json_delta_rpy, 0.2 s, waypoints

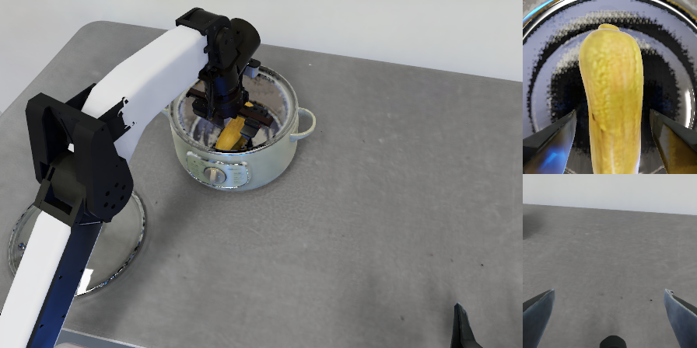R 237 -270 118, 95 17 -25, 17 -99 -2, 87. L 509 161 62, 17 -4 -99, -26 -97 0, 59. Camera 65 1 604, 54 13 -83, 23 -97 0

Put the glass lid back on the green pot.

{"right": {"position": {"x": 0.0, "y": -0.1, "z": 0.1}}, "left": {"position": {"x": 1.4, "y": 0.9, "z": 6.3}, "rotation": {"roll": -0.1, "pitch": -1.0, "yaw": 0.0}, "grip": 0.69}}
